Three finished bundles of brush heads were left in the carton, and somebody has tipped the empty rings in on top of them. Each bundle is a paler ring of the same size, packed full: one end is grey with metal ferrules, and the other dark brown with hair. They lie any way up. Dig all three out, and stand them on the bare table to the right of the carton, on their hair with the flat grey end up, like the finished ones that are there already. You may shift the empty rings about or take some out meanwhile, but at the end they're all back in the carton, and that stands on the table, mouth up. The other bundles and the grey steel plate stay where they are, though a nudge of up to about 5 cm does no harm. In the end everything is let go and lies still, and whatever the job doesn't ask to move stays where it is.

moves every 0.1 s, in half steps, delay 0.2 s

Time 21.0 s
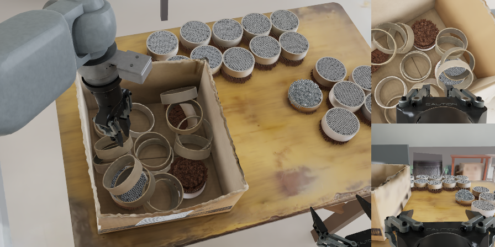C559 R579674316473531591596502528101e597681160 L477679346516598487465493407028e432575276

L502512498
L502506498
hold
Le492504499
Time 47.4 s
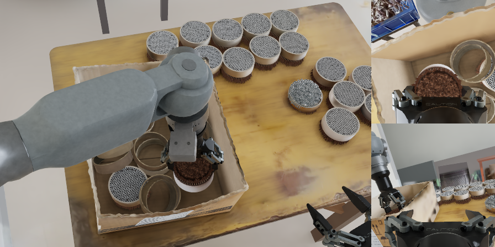C559 R571663316445516582582530549101e609672164 L514689334520598490402520502081e427601288

R486486500499486518500 L511434494485488470490
R486480498499484520500 L515436494485488468490
R486480500499484520500e529478520 L521440491485488468490
R486480500499486518500e532472522 L521444489483488470490
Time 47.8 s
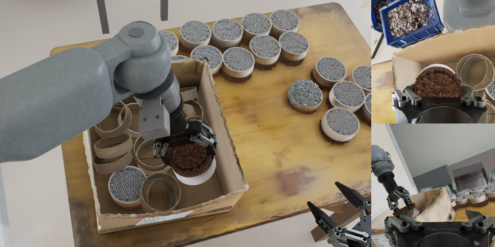C559 R568659315435508575570542557101e614669168 L516676331541589482409540490081e417601285

R486486498497486519500 L530446485483490470490
R488484498497484521500 L534448487483490468490
R488482500499484518500 L536450484481490468490
R488480500499486518500e526478526 L538452482479490471490
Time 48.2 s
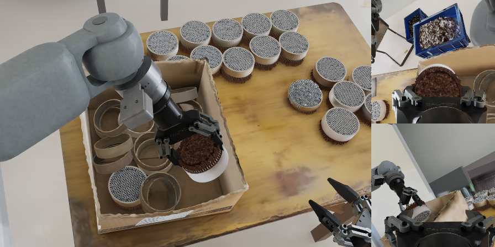C559 R565654314426498567556553564101e619666172 L522665328561575475421557476081e411604283

R486480498497484519500e528472526 L543454479479492471490
R485484496494484517500 L545456479479492471490e486550502
R488482498497484519500 L547458477477494471490e491556505
R485478496497482519500 L549454476477494469490
